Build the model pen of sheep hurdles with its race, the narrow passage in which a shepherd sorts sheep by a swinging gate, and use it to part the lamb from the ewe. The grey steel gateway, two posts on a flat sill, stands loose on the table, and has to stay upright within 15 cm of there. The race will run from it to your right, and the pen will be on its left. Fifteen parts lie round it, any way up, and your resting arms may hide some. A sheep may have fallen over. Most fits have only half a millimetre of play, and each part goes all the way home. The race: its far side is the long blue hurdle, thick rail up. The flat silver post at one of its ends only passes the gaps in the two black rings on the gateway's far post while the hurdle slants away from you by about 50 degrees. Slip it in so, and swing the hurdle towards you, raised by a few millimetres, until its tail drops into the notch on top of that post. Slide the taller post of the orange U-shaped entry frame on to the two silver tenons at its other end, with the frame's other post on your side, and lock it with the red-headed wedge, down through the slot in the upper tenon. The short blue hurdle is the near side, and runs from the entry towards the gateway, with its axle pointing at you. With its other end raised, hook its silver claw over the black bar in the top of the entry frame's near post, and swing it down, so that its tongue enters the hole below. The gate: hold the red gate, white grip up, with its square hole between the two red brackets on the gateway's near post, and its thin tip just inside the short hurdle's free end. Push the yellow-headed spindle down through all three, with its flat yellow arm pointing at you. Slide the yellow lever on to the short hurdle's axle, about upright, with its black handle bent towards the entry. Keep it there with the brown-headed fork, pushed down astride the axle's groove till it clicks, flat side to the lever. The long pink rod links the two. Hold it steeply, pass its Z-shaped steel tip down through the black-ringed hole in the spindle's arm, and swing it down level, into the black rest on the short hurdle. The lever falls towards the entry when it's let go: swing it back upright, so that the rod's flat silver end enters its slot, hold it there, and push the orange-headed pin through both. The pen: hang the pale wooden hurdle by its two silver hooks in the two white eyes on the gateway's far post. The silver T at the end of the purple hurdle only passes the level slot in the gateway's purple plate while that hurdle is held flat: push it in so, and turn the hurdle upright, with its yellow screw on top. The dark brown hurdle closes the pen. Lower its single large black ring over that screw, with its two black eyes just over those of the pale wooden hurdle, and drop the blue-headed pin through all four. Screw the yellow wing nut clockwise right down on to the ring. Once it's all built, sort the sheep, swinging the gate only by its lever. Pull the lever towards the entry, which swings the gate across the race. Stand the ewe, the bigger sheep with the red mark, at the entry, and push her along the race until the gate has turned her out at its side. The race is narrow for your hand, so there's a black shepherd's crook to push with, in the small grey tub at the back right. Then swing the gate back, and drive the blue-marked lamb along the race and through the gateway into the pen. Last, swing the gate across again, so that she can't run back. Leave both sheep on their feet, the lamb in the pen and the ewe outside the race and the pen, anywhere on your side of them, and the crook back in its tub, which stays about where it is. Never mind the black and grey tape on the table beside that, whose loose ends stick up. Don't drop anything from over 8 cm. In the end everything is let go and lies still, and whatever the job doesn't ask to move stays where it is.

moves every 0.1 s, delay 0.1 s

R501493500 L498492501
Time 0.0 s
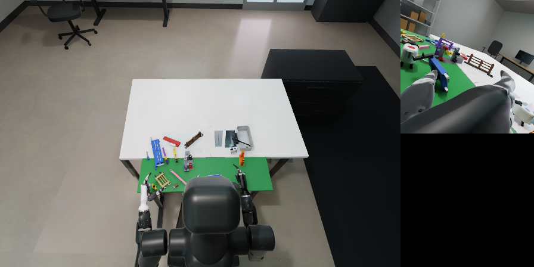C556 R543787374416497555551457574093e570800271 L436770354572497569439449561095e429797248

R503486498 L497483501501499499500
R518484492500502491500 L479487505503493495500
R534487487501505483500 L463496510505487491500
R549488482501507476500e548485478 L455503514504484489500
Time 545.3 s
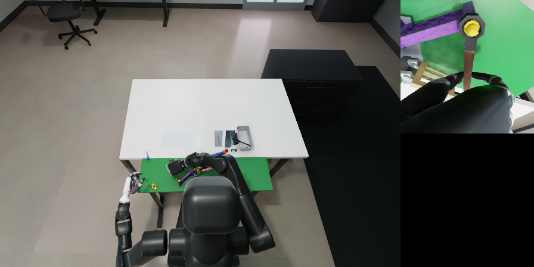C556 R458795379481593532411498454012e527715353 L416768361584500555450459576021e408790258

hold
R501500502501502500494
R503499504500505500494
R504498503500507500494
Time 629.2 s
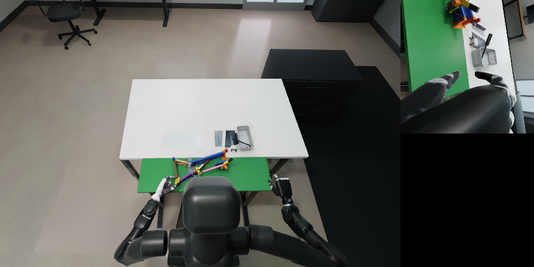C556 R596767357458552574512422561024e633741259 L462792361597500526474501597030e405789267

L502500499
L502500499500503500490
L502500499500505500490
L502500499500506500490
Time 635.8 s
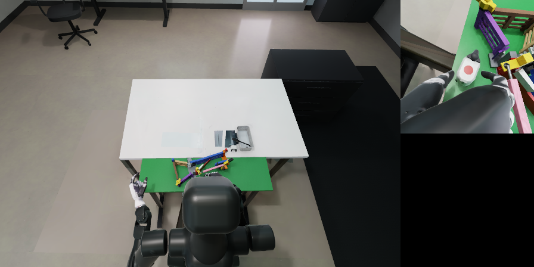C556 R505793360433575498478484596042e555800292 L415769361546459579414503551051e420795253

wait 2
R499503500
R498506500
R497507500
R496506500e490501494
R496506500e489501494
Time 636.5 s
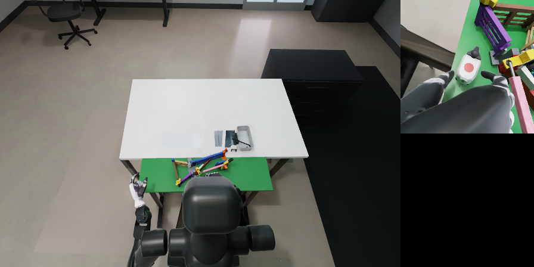C556 R505795360434575498478484596042e555800291 L415769361546459579414503551051e420795253

R495505500
R496506500
R496507500
R497506500
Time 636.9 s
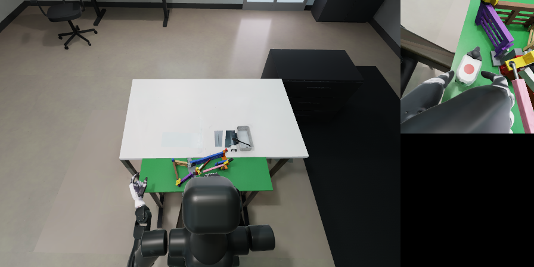C556 R504798360434575498478484596042e552800289 L415769361546459579414503551051e420795253

R496506499499500500500
R495506500
R495505500
R497503499500500501460
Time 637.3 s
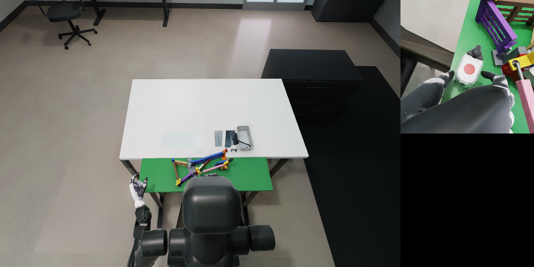C556 R503800360434575497479485596042e552800288 L415769361546459579414503551051e420795253

R498501499500500501460
R498500499500500500468
R498500499500500500468
R498500500500500500468
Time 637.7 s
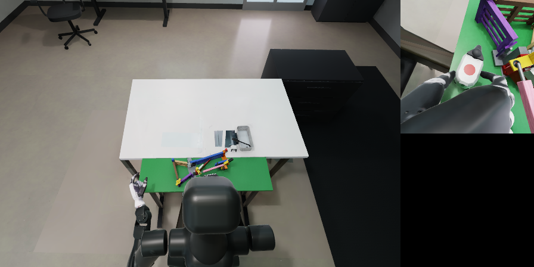C556 R502800360434575498479484597038e551800288 L415769361546459579414503551051e420795253

hold
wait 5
R500493500
R500487501
R500482501
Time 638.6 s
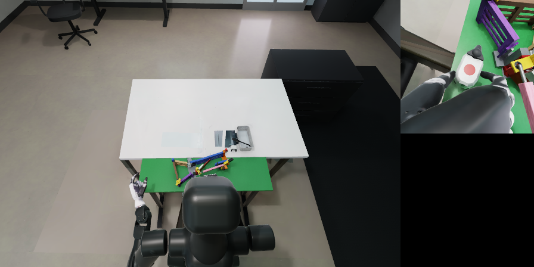C556 R502800360434575497479486597038e551800288 L415769361546459579414503551051e420795253

R500479503
R500484503
R500491503
R500496502
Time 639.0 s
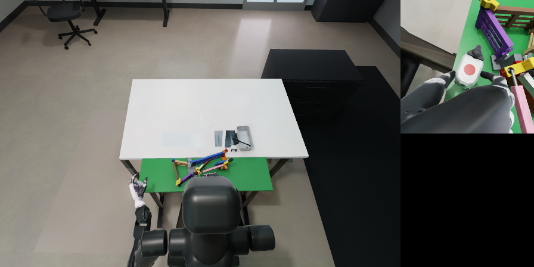C556 R502795360435576496478486596038e550800291 L415769361546459579414503551051e420795253

R500497501
R501497501
R501497501
hold
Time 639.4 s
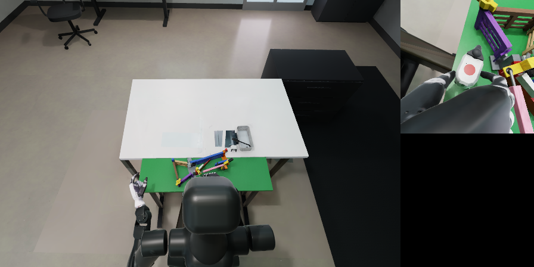C556 R502795360434575497478485597038e550800291 L415769361546459579414503551051e420795253

hold
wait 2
R508492501500497501490
R517484503500495500490
R528479508501495499490
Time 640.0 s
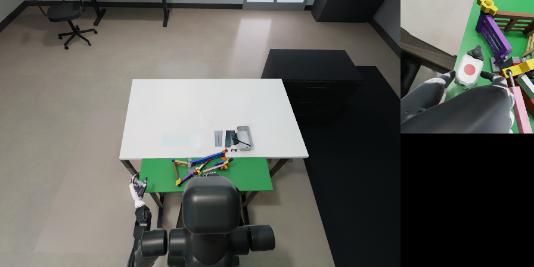C556 R502794359433574495477486596038e550799292 L415769361546459579414503551051e420795253

R533479511502494499490
R534485511503495496490
R536490511503495496490
R537493509502493498490
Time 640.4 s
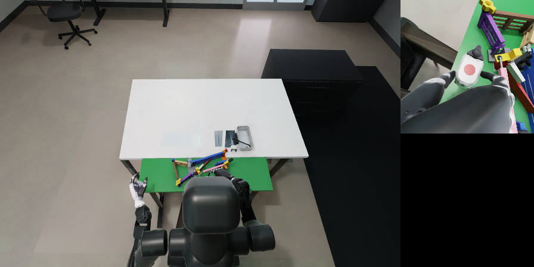C556 R512786362434574490470485594037e567796303 L415769361546459579414503551051e420795253

R541495511501493498490
R544499512501493497490e553479507
R543501511501493497490e556476504
R545506510501494495490
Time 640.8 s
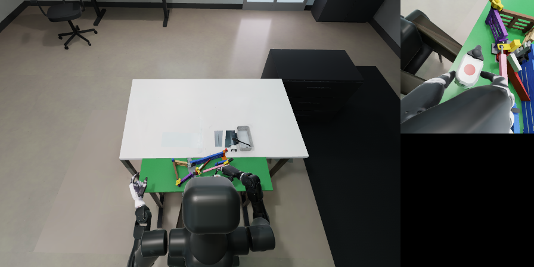C556 R526783364435574482457483589037e584790307 L415769361546459579414503551051e420795253

R542511509500494496490
R538513509500494498490e538478497
R534513508500495499490e538476497
R527511505500497497490
